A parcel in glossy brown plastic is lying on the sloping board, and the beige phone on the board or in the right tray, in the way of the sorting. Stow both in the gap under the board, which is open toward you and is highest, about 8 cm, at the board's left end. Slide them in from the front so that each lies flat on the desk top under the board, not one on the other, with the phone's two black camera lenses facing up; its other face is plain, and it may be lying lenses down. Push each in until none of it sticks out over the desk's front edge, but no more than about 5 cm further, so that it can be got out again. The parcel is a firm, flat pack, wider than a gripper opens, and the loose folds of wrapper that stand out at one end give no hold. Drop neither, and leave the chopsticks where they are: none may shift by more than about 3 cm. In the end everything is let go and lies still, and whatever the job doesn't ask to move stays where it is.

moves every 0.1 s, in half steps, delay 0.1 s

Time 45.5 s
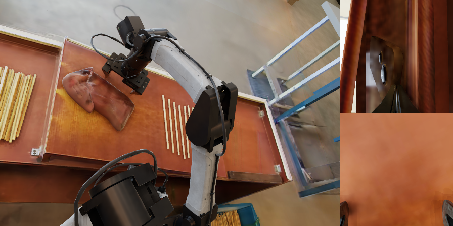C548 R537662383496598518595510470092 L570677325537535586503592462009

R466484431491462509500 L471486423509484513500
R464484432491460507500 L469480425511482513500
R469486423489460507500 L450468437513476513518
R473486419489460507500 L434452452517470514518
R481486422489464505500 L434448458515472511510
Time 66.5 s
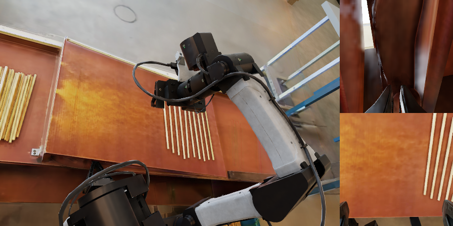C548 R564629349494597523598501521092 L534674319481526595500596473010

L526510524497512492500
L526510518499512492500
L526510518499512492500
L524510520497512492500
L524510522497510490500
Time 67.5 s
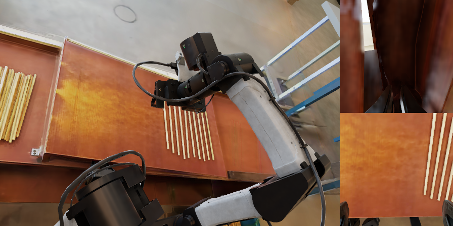C548 R564629349494597523598501521092 L534674323480527594500596473010

L524510506497512492500
L524510506497512492500
L524510506497512492500
L522510504499510492500
L518506504501508492500
L512502501501506494500
L508498501
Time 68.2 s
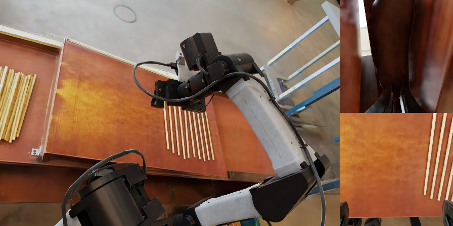C548 R564629349494597523598501521092 L536675323485529595501596471010

L506498501
L504498500
L502498500
hold
hold
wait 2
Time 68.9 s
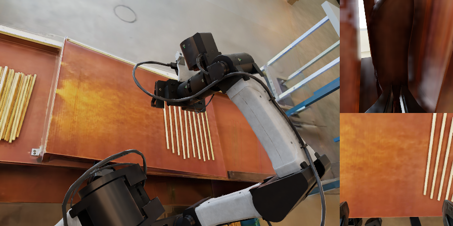C548 R564629349494597523598501521092 L536675324486529595502596471010

hold
L501498486500504498500
L502496474496506500500
L507494446492516497508
L515486425489522493508
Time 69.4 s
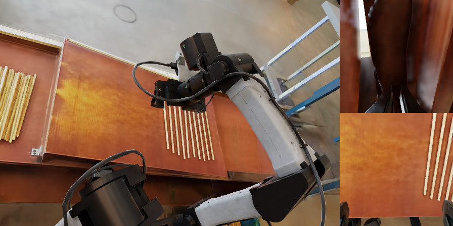C548 R564629349494597523598501521092 L535676322487529595501596470011

L518484433491520491500
L526482438489520491517
L528484440487520493517
L519490451488516497509
L524484458488516499521
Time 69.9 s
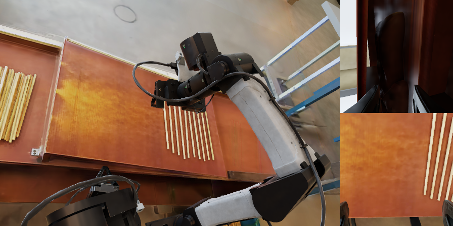C548 R564629349494597523598501521092 L542669309506534594503594466034

L526486462486516503521
L534476461484518503529
L546468462486520501519
L535480469486516503517
L523494472487512507508
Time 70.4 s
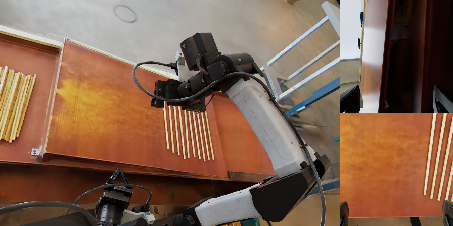C548 R564629349494597523598501521092 L548663304516538591502592461074

L508504479489508507500
L503504486493504505500
L505498490
L507494493
L509490495
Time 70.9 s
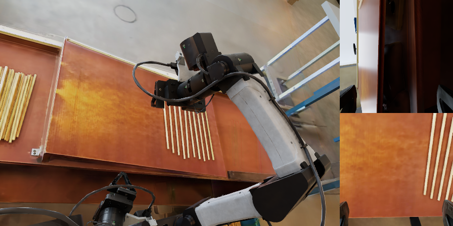C548 R564629349494597523598501521092 L549664302517543589497590457079

L509490495
L509488495
L509488495
L509488495
L511488495
L511488495
L508490497
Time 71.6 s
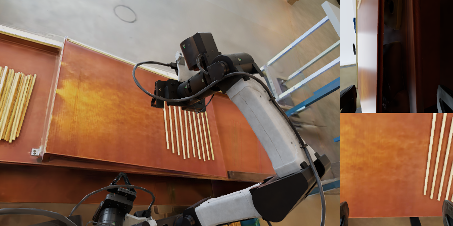C548 R564629349494597523598501521092 L549664302518543588497590457079

L506492497
L504492496
L504492496
L506492497
L506492497
L506492497
L506492497
L506492497
L506492497
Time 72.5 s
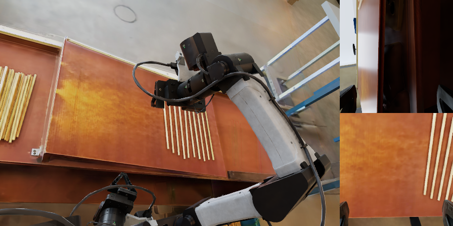C548 R564629349494597523598501521092 L549664301518543588497590456079

L504494498
L502496500
hold
hold
hold
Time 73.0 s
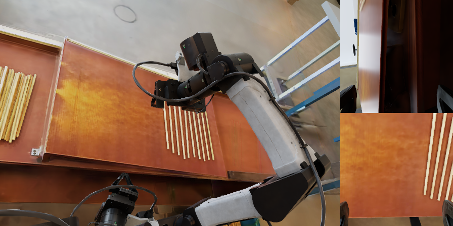C548 R564629349494597523598501521092 L550663301518543588498590456079

hold
hold
hold
hold
hold
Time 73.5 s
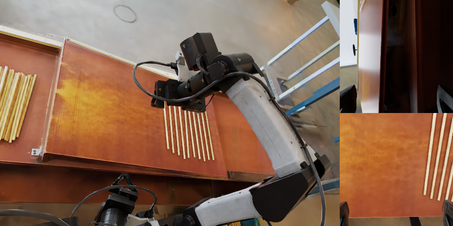C548 R564629349494597523598501521092 L550663301518543588498590456079

hold
hold
hold
hold
hold
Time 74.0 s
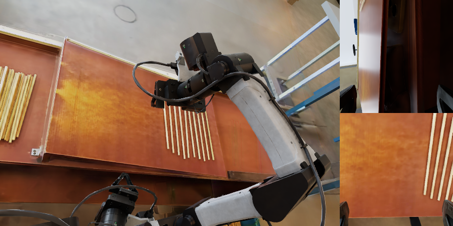C548 R564629349494597523598501521092 L550663301518543588498590456079

done
